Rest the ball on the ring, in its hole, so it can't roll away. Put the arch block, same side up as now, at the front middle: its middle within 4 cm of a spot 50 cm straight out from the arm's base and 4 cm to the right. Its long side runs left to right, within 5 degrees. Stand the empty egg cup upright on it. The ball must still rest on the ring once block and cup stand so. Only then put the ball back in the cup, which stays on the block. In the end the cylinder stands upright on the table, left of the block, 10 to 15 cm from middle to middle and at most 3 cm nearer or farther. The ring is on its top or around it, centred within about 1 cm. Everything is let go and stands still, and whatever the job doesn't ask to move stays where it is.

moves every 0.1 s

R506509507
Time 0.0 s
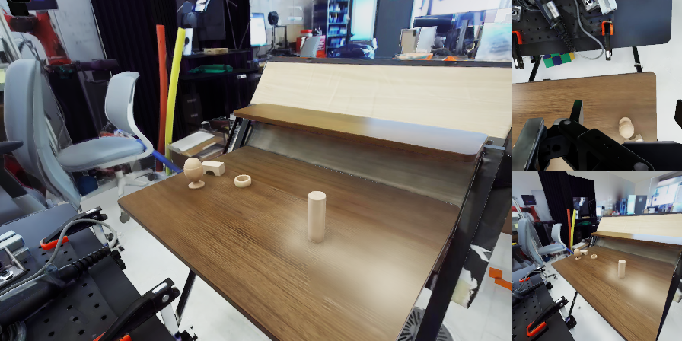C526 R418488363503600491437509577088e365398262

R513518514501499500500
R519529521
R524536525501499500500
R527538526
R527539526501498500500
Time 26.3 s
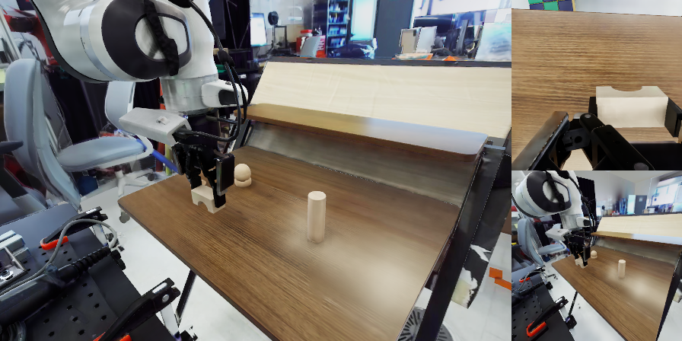C526 R473569361499600498426500567062e426416303

R515519477502503499490
R515519477502503499490
R513517482
R511516486501503498490
R510515490501503498490
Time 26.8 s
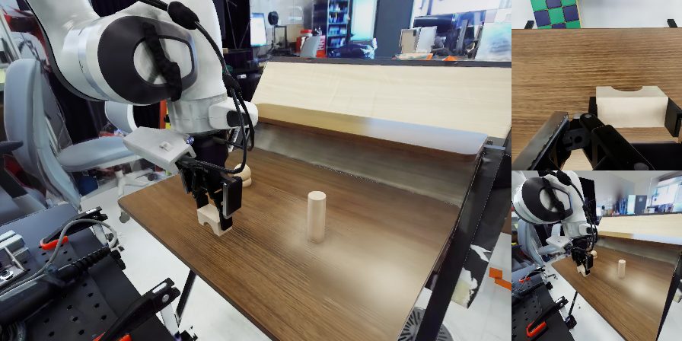C526 R476575352498600499429500571062e429418302

R509514493501503498490
R508513495501503498490
R507512498501503498490
R506512500
R506512502
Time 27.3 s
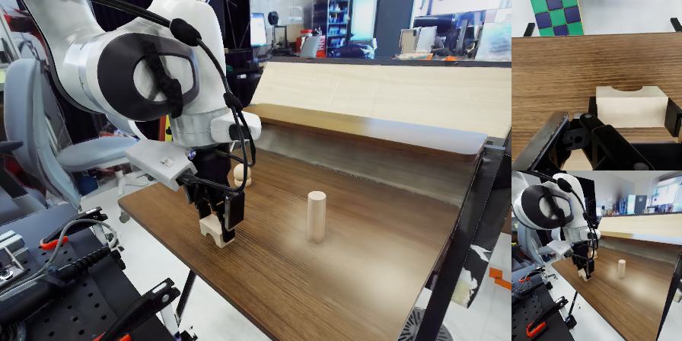C526 R477578349499600499431499572062e431420302

R506510503
R506510504
R507510504
R507508505
R508507505
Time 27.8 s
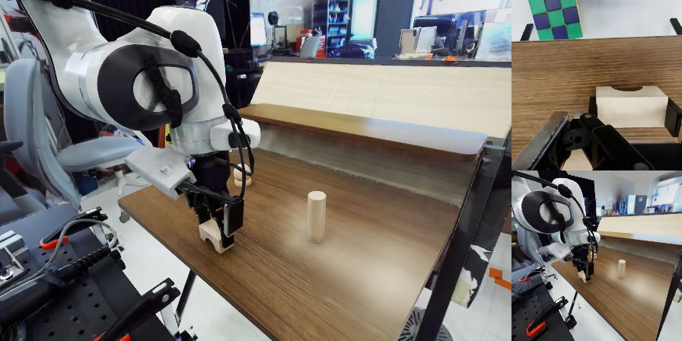C526 R477581349498600500431499572062e432422303

R508505505
R509504505
R509503505
R509503506
R507504505
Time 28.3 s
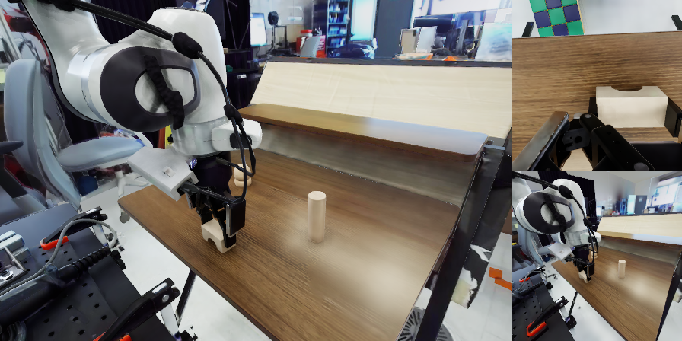C526 R478581350499600500432499573062e432422303

R504503504
R502502502
R501501500
hold
hold
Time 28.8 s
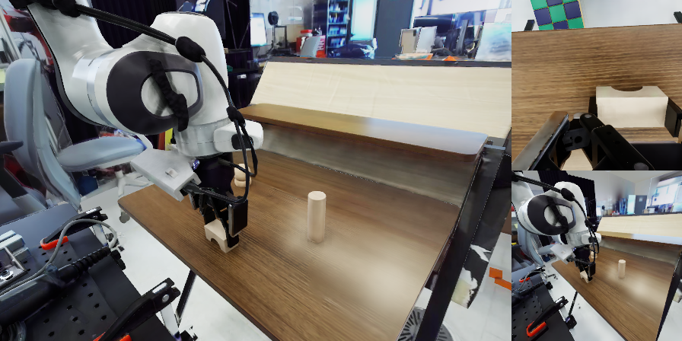C526 R479582351500600500432500573062e433423305

hold
hold
hold
R499499499500500501527
R499499499500500501527
R499499499500500501527
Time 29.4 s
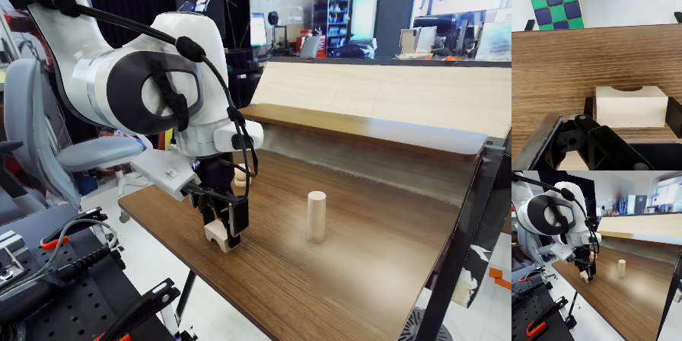C526 R479582351500600500432500573073e433423304

R499499499500500501519
R499486500500500501510
R499472500
R497451505
R494434509
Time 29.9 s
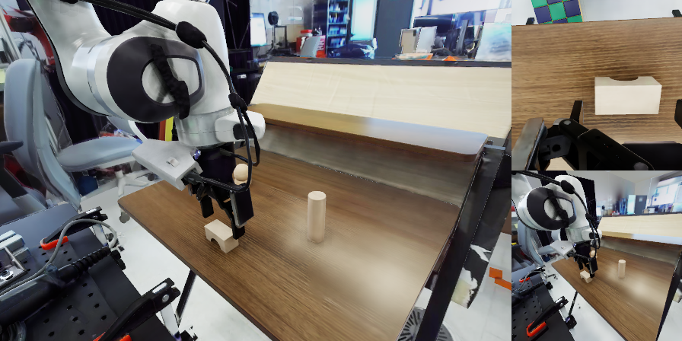C526 R480576352501600501432500573088e431420303

R485431524
R476435536
R471455542
R471473544
R474486544
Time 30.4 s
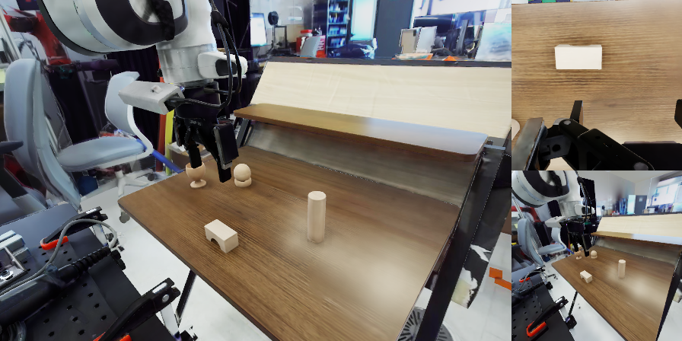C526 R474558367502600501431501572088e420412301

R481494531
R484499532
R485503535
R483506542
R485506535
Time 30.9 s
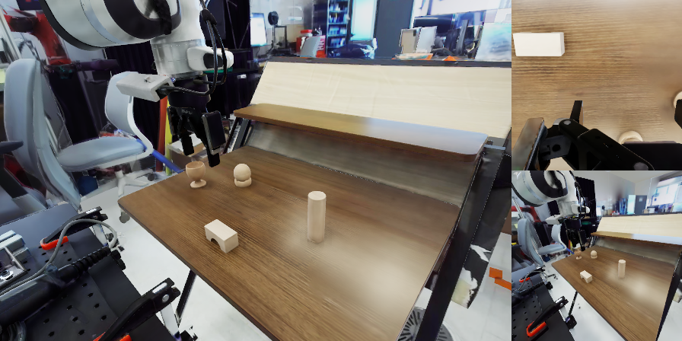C526 R468557379501600501431500573088e419413306

R485508537
R485509539
R484509544
R487508535
R488509533
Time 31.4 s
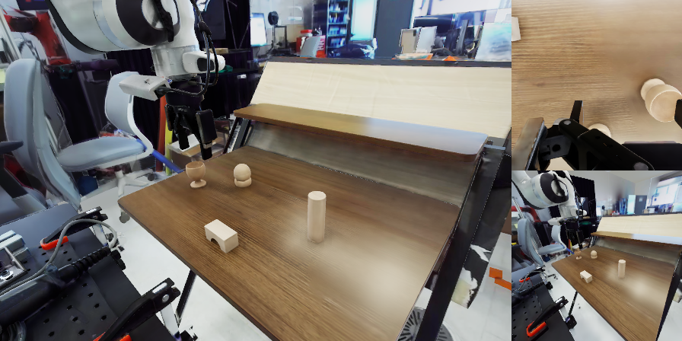C526 R462559393500600502432499573088e419418312

R490509530
R492508528
R492508526
R493507522
R494506518
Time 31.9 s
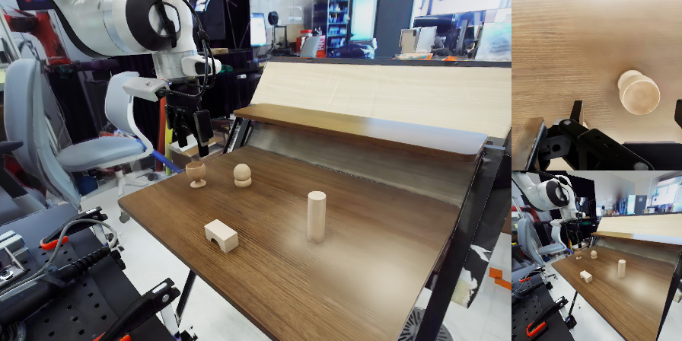C526 R459561402500600502432499573088e420422317

R495506514
R496505512
R496505511
R496505510
R496505510
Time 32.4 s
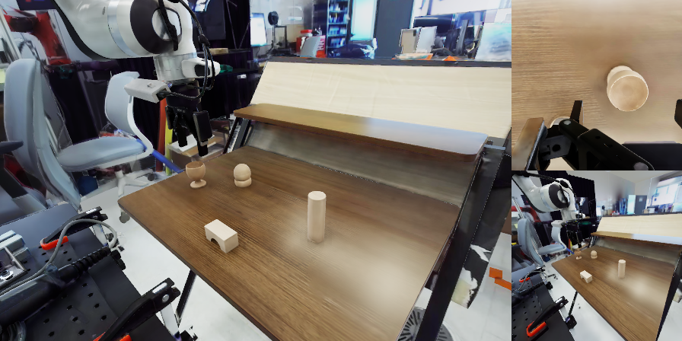C526 R458562406500600502432498573088e420424320

R497505508
R498504505
R498503503
R499502501
R499501501
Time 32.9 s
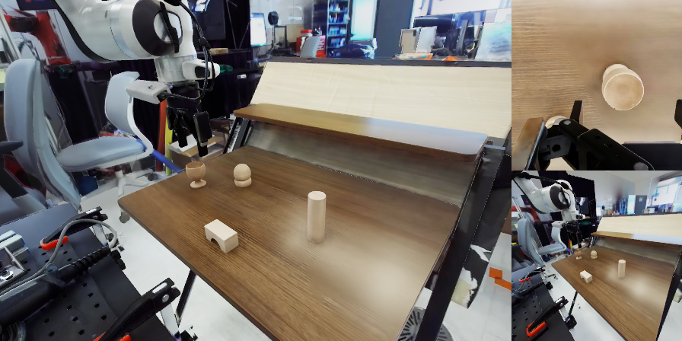C526 R457563408499600502432498573088e420425321

hold
hold
hold
hold
hold
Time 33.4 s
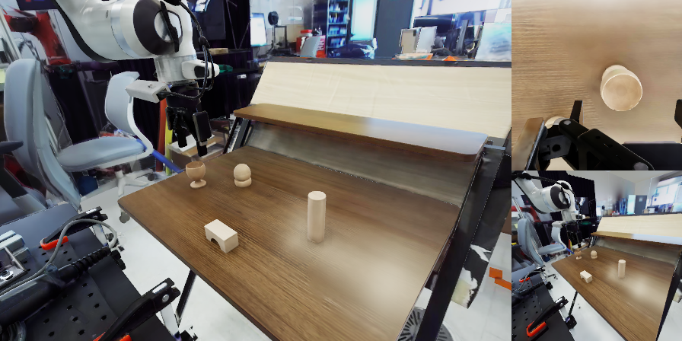C526 R457563408500600500432500573088e420426322

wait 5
R499509499
R499516499
R500519499
R500520501
R501518504
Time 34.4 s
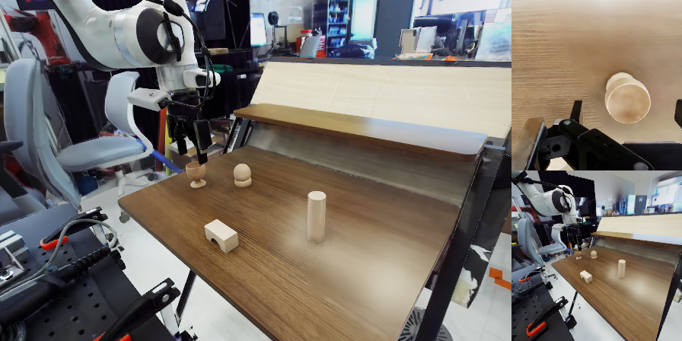C526 R457568406499600498432501573088e421428323

R502516505
R502512506
R502511506
R502510506
R502509505
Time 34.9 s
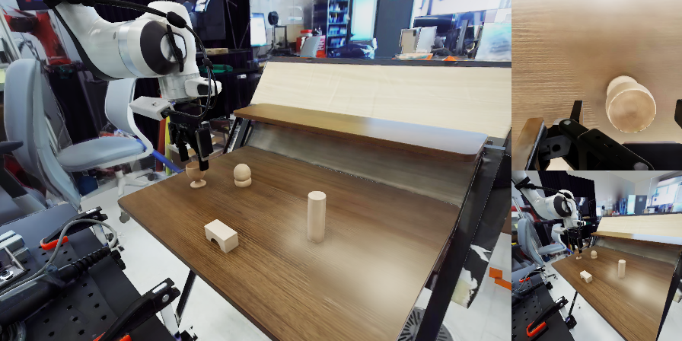C526 R457572407499600498432501573088e422431325

R501508505
R501508505
R501506505
R502504505
R502502504
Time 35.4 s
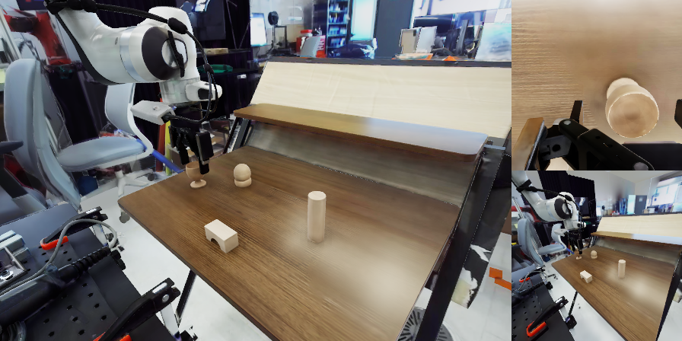C526 R457574407499600498432501573088e422432326

R502501504
R501501504
R501501504
R501502503
hold
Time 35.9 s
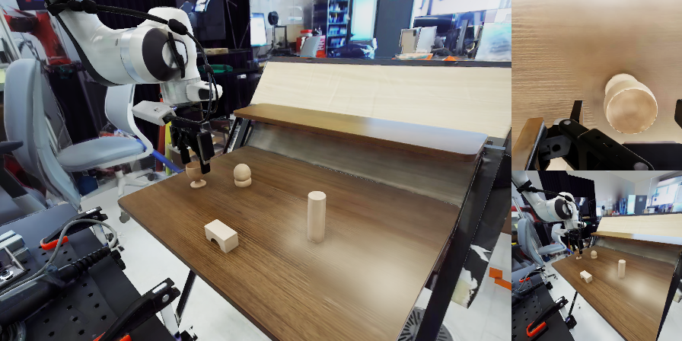C526 R457574408499600500432500573088e423432326

hold
hold
hold
hold
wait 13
R500499499500500499460
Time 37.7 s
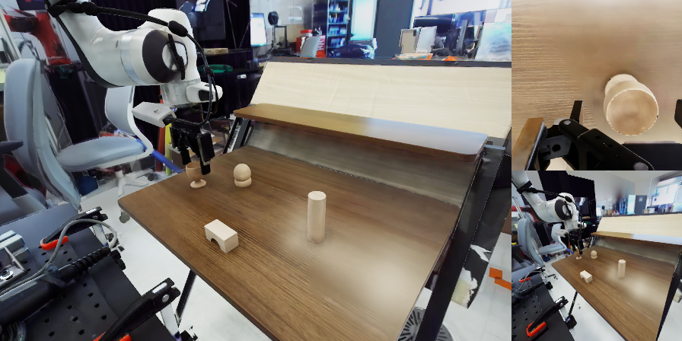C526 R457575408500600500432500573086e423433326

R500498499500500499460
R499498499500500500460
R499498499500500500460
R500498499500500500460
R500498499500500500460
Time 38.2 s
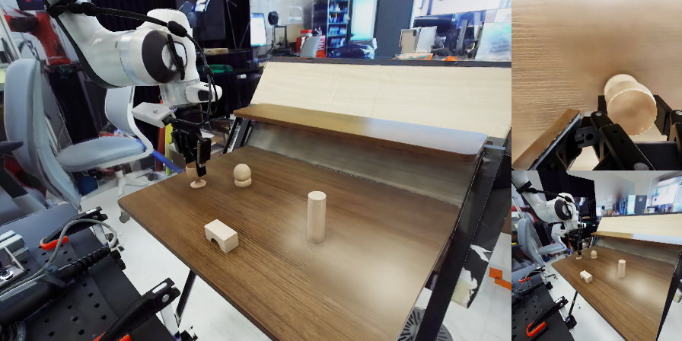C526 R457575408500600500432500573046e422432326

R500498500500500500460
R500499500500500500460
R500499500500500500460
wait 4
R501491496
R502482492
R507479479
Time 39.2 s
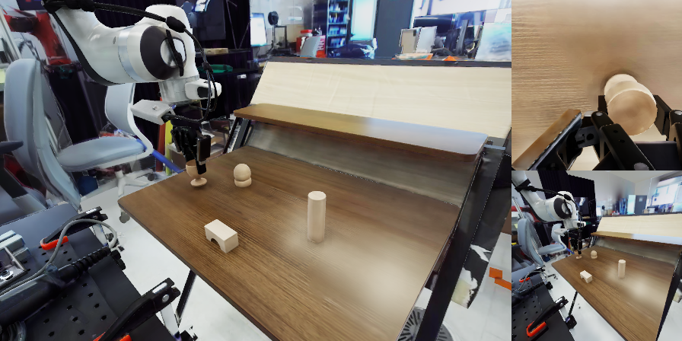C526 R458573407501600500432500573045e422430325

R511478466
R513481458
R514484453
R513486453
R512487453501498502490
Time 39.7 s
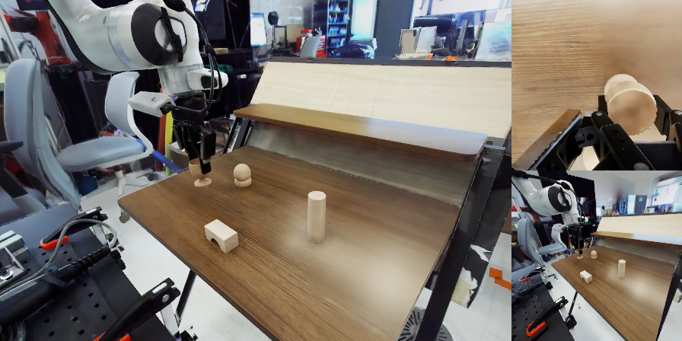C526 R464567392502600499434502575045e422423317

R507490466501498502490
R507490467502497502490
R507489467502497502490
R510489462502497502490
R508490470502498502490
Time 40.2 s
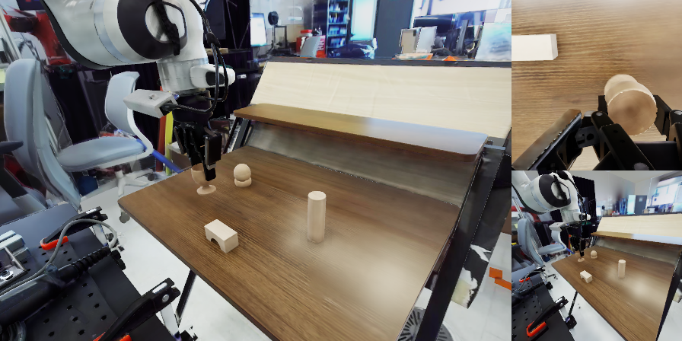C526 R469564378502600498433502575045e421417309

R509490469502498502490
R509490467502498502490
R510489463502497502490
R508491471502497501490
R508491472502498501490
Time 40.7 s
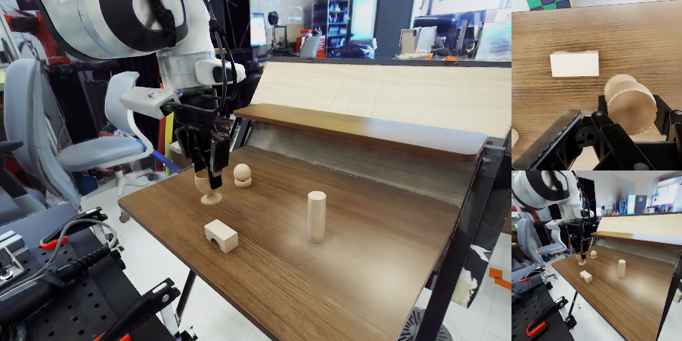C526 R474561364501600498433503575045e421413302

R507492475502498501490
R507493477503498501490
R508494479503497501490
R507495482502497501490
R506496487502497501490
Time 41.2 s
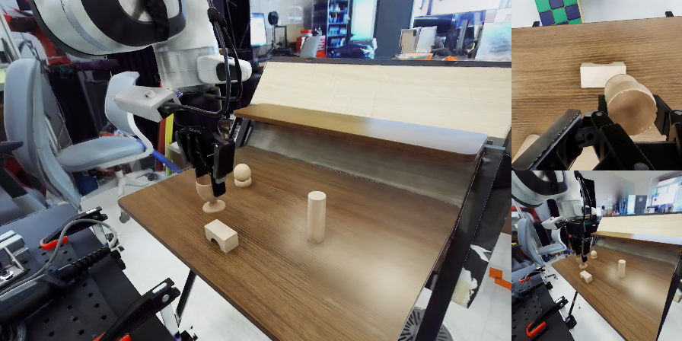C526 R476559355501600498433502575045e420410298

R505497491502498501490
R505498493502498501490
R505498494502498501490
R505499494502498501490
R506499494502497501490
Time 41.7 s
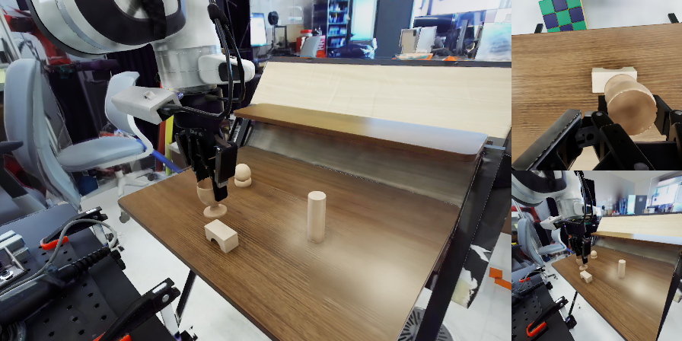C526 R478559351501600498434502575045e419410296

R505499495502497501490
R504498498503498501490
R503498501503498501490
R502498502502498501490
R502498503502497501490
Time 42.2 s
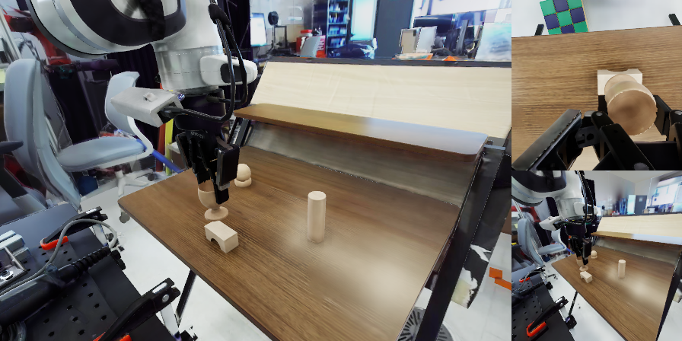C526 R478559350501600498433502575045e420409295

R502498503502498501490
R502499503
R502499503
R501500503
R501500503
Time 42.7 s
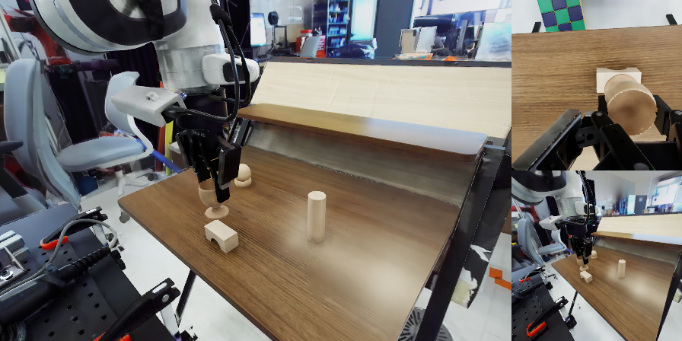C526 R478559350500600500432500573045e420409295

R501500502
R501500502
hold
hold
hold
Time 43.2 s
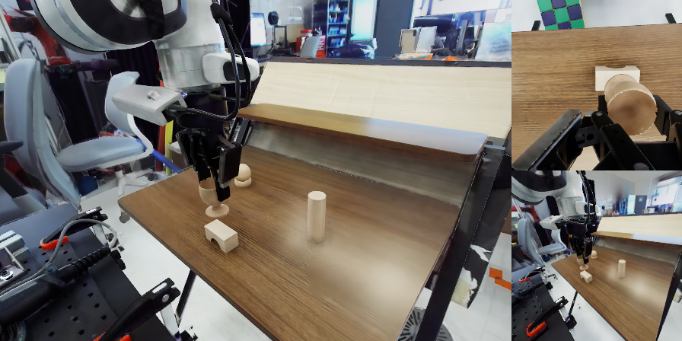C526 R479558350500600500432500573045e420409295

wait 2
R500509500
R500514499
R500517500
R501519500
R502519500
R503517500
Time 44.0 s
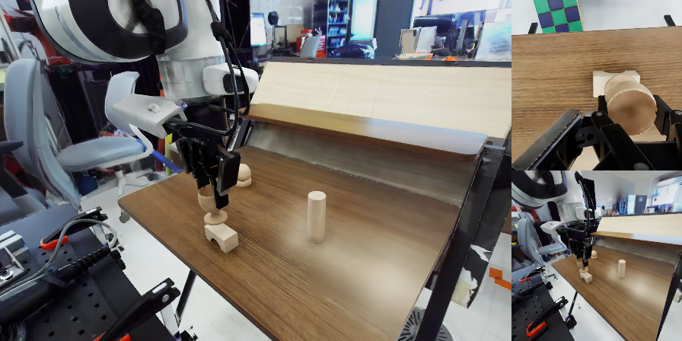C526 R478562350499600500432499574045e422411296

R504514500
R505513500
R505513500
R504513500
R504513501
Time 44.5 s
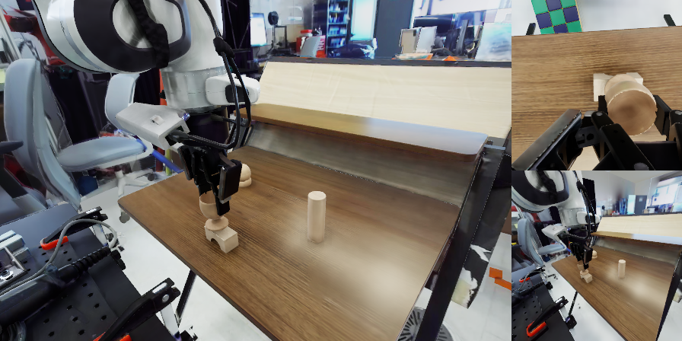C526 R478565350498600501433498574045e424412297

R504511501
R504508501
R504507500
R504506500
R502505500
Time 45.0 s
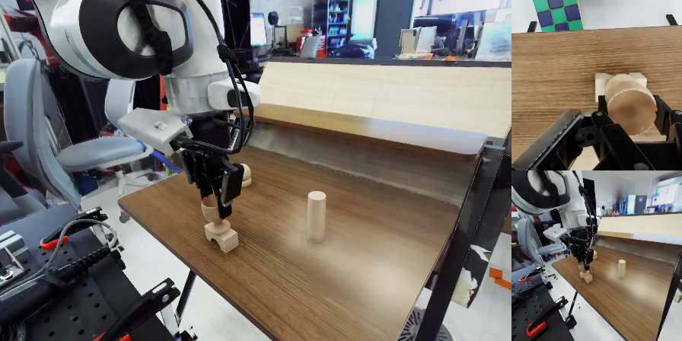C526 R478567350499600500432499573045e425413298

R501504501
R500502501
hold
hold
hold
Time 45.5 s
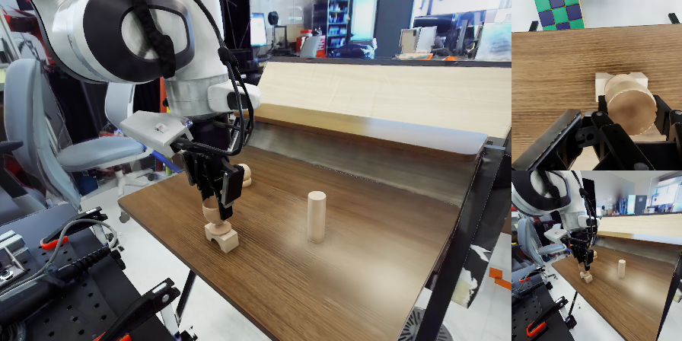C526 R479568350500600500432500573045e425414299

hold
R500500499500500500540
R500499499500499500540
R500499500500499500540
R500499500500500500535
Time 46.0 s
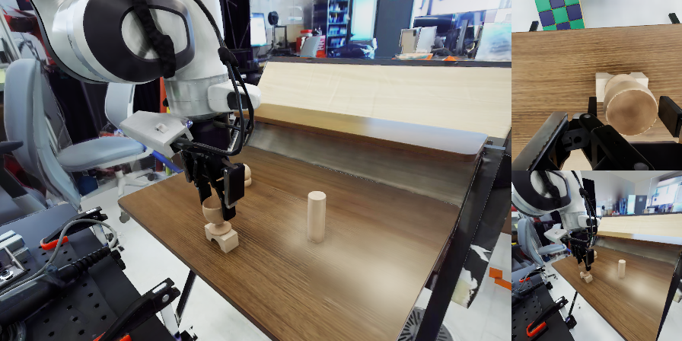C526 R479568350500600500432500573067e425414299

R500499500500500500525
R500499500500500500517
R500499500500500500508
hold
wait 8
R501486501
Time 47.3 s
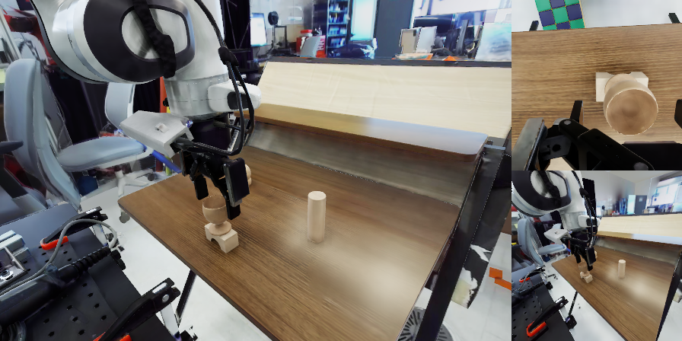C526 R479567351500600500432500573088e425414298

R502473502
R508467512
R513465521
R514469524
R514481532
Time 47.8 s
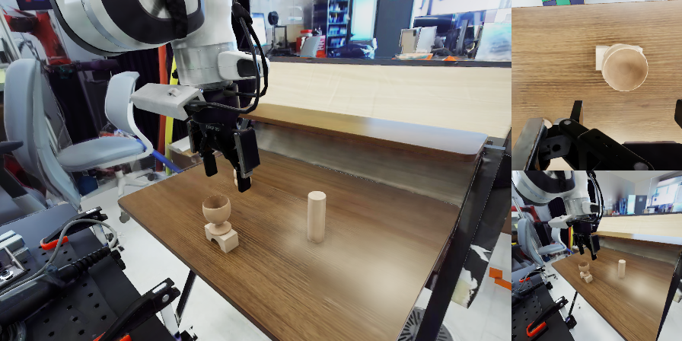C526 R484557356503600500431502573088e422412298

R513491537
R513499544500501503500
R509505536500501504500
R507510539500501504500
R507513542500501504500
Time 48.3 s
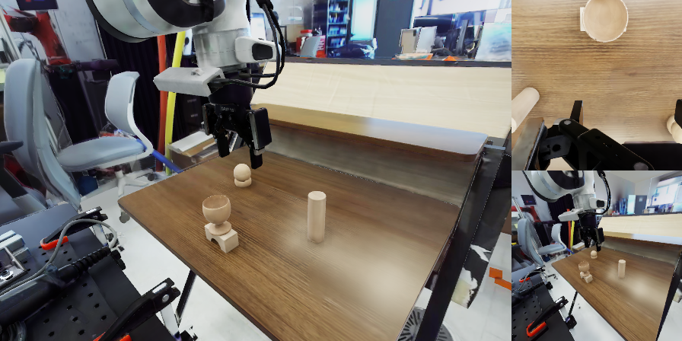C526 R489555369503600500431502572088e425415302

R507513548500502503500
R504512539500502503500
R502512540499501503500
R501513541499501503500
R501513546499501503500
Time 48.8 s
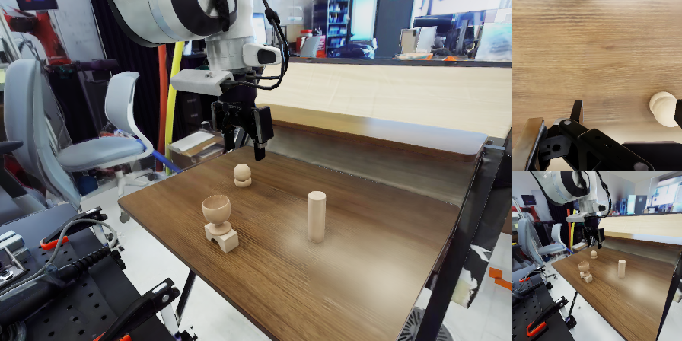C526 R491557384502600501431501573088e428422309

R500512537
R498513535
R497513532
R496512530
R495510528
